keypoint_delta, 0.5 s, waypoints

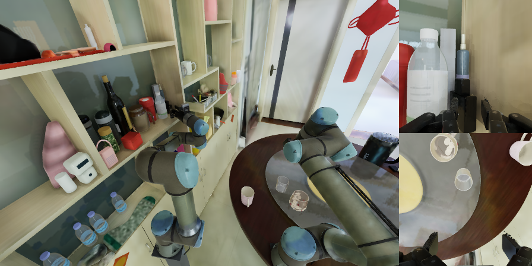R 468 584 659, 7 89 44, -99 -1 17, 88. L -207 416 951, -60 -8 80, 80 0 60, 35. Camera 996, -5 55 83, 100 9 0

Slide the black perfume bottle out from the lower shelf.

L476501537488498494497498497
